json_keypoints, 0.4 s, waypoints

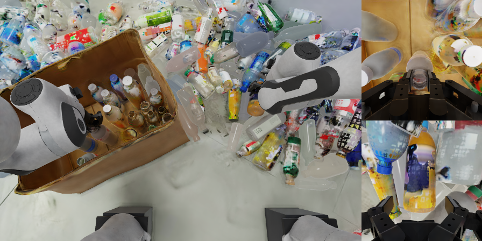R 514 -225 129, 0 0 -100, -29 -96 0, 84. L 358 436 219, 2 0 -100, 42 -91 1, 23. Camera 172 104 938, 29 2 -96, 1 -100 -1
{"right": {"points": [514.3, -225.2, 248.9, 529.5, -175.0, 129.0, 498.7, -274.9, 128.8]}, "left": {"points": [355.0, 435.7, 339.2, 366.7, 416.6, 219.3, 348.4, 455.7, 219.1]}}

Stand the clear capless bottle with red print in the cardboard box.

{"right": {"points": [516.3, -224.9, 209.3, 533.0, -175.4, 89.2, 498.6, -274.3, 89.3]}, "left": {"points": [354.9, 435.3, 337.9, 372.8, 404.5, 217.8, 342.1, 469.9, 218.1]}}
